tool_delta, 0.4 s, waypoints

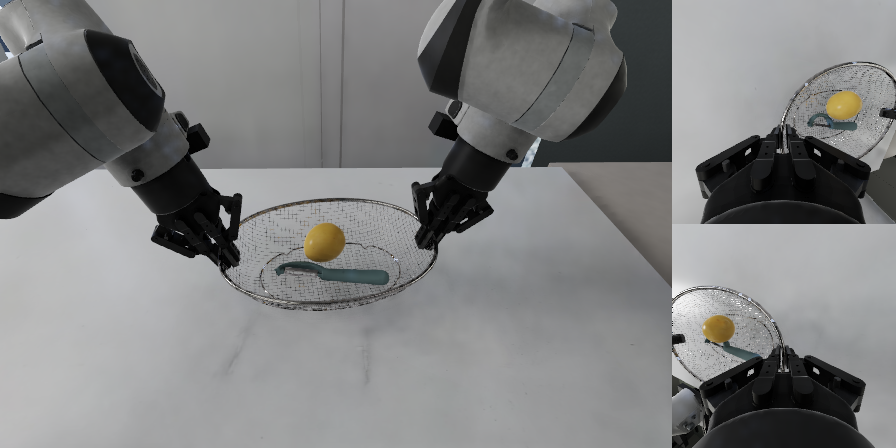R 142 380 436, -34 94 -6, 93 34 14, 8. L -150 378 391, 35 94 1, 93 -35 14, 8. Camera 481, 1 63 77, 100 -1 0

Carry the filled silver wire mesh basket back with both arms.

R499519512500501500493 L502506522500500500492
